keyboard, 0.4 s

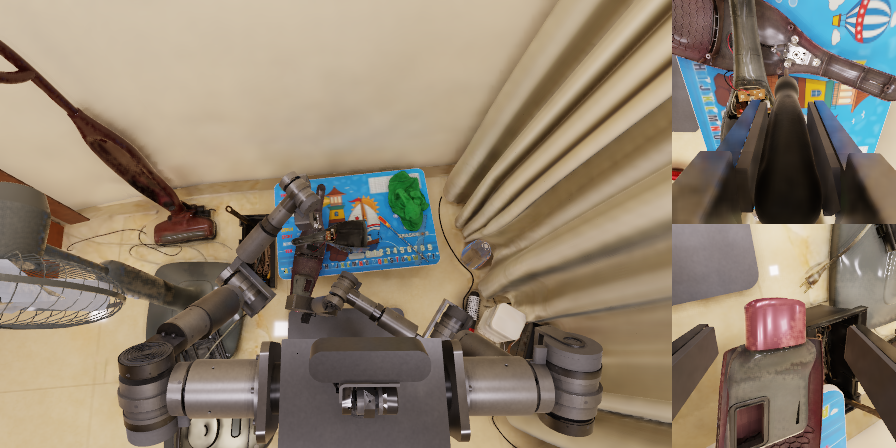R -125 1388 158, -40 92 6, -91 -40 12, 59. L -88 1205 441, 10 99 8, -9 -7 99, 18. Camera 1448, 0 95 32, 100 0 0

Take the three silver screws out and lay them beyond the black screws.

R> d62 r73 w34 k3 e6 j5 x1 L> d6 r44 s9 e11 j1 x18
